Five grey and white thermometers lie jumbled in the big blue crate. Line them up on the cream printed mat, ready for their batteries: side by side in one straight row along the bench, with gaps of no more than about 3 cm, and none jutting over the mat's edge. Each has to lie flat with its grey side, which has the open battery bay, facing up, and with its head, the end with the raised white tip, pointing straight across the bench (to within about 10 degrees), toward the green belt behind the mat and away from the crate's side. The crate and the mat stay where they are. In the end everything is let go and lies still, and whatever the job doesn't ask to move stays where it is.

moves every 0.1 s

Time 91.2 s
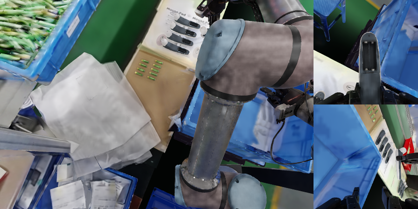C574 R603670322471563572481422560043 L561686392511594467505466406033

L461517607520524499490
L461521606520524500490
L461525605519524501490
L462529604519524502490
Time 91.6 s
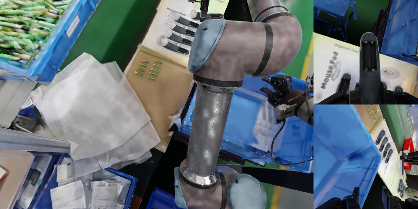C574 R603670322472563572481423560043 L551690418506598482485483403033

L463533601518524503490
L464535599518523503490
L470542579514519503490
L477549559511514502490
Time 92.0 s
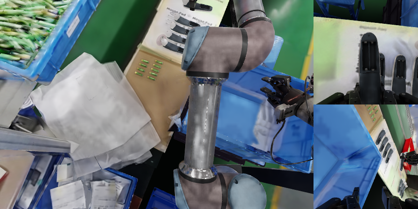C574 R603670322472563572481423560043 L543698441501600495467496406033

L485547537507509502490
L491542521504505501490
L495530511502502501490
L497520505
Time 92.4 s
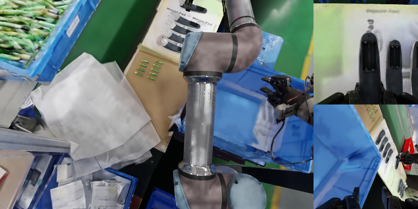C574 R603670323472563572481422560043 L540708447500600500462500408033

L498512502
L498507501
L499504501
L499504500
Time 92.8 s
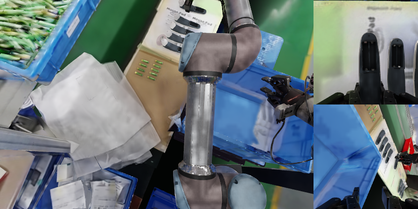C574 R603670323472563572481422560043 L540710448500600500462500408033

L499503500
hold
hold
hold
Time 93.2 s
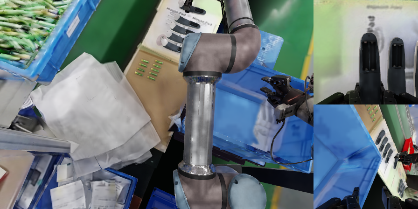C574 R603670323472563572481422560043 L540710448500600500462500408033

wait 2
L500506501500502500490
L500512501501503500490
L500521501501504501490
L500529501501504501490
L500530500501503501490
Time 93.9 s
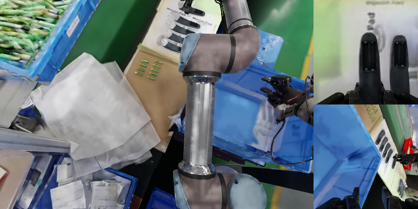C574 R603670323472563572481422560043 L540714448499600501459501409033

L501528499
L501520499
L501513499
L501508499
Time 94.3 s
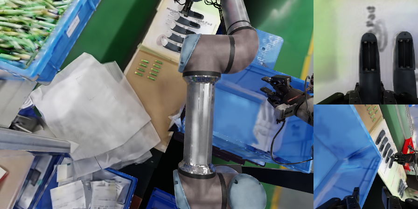C574 R603670323472563572481422560043 L540719448499600502458501409033

L501504499
L501503499
L501502499
L501502499
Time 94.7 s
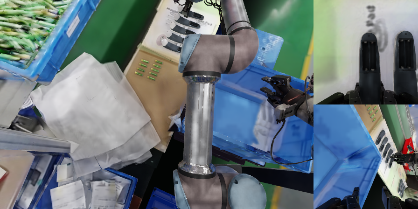C574 R603670323472563572481422560043 L540720448499600502458501409033

hold
hold
hold
hold
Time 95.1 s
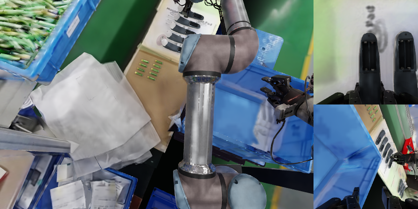C574 R603670323472563572481422560043 L540720448499600501458501409033

L500499500500500500514
L500499500500500500513
L500499500500500500513
L500498500500500500513
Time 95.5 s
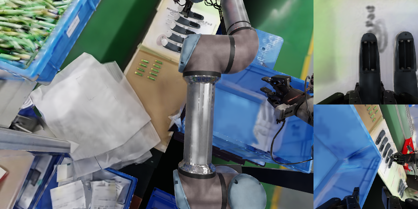C574 R603670323472563572481422560043 L540720448499600501458501409039

L500492500500500500513
L500485500
L500465500
L500446501
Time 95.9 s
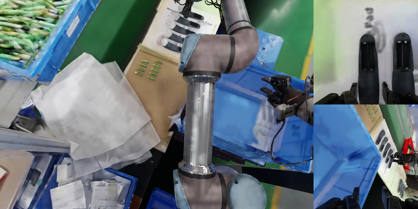C574 R603670323472563572481422560043 L540718448499600501458500409046

L495427492
L491414482
L485410468
L480411457
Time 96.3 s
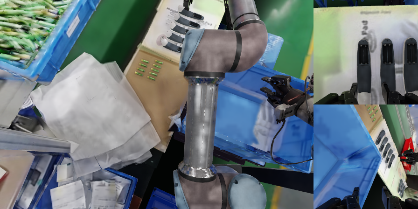C574 R603670323472563572481422560043 L538699444499600501458500409046

L479420454
L480429455
L483445463
L487457471
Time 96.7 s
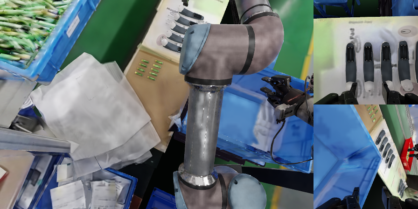C574 R603670323472563572481422560043 L534682434499600501458500409046

L491471481
L494482489
L497489494
L498494497
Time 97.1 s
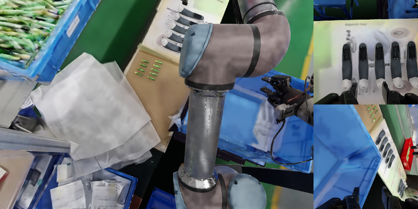C574 R603670323472563572481422560043 L532677430499600501458500409046

L499496498
L499497499
L499497500
L499498500
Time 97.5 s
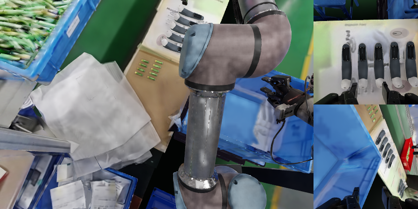C574 R603670323472563572481422560043 L532677430499600501458501409046

hold
hold
hold
hold
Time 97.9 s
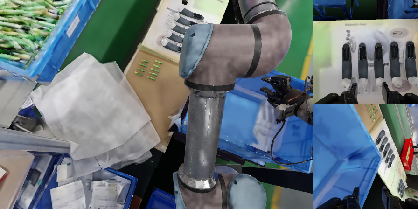C574 R603670323472563572481422560043 L532676430499600502458501409046

hold
hold
hold
hold
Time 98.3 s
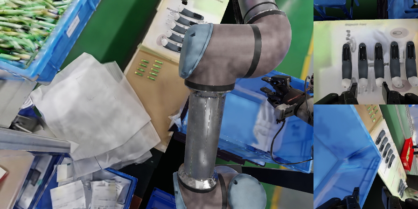C574 R603670323472563572481422560043 L532676430499600502458501409046

hold
hold
hold
hold
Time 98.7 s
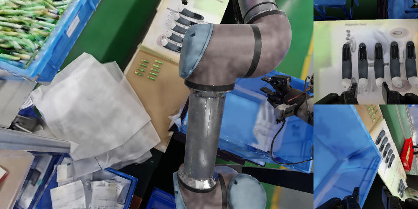C574 R603670323472563572481422560043 L532676430499600502458501409046

hold
hold
hold
hold
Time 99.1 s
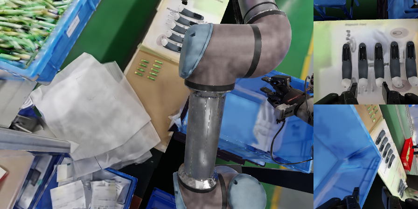C574 R603670323472563572481422560043 L532676430499600502458501409046

done
